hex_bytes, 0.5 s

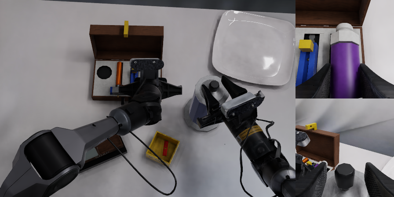R 158 789 361, -42 17 89, 91 1 42, 46. L 10 932 440, 5 75 66, 100 -4 -3, 34. Camera 985, 0 92 39, 100 0 0

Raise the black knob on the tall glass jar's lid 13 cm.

7FE8037FF7FE80F7FFF997DE7FD822800800800FFF
